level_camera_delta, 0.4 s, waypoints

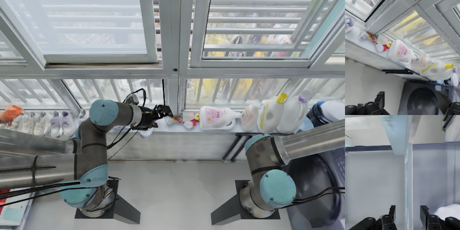R 1153 890 296, 0 99 -11, 0 11 99, 43. L -37 706 422, 56 75 36, 73 -65 22, 83. Camera 1919, 0 85 53, 100 0 0

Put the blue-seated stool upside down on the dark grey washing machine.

R501461507500500500501 L500500500500500500501
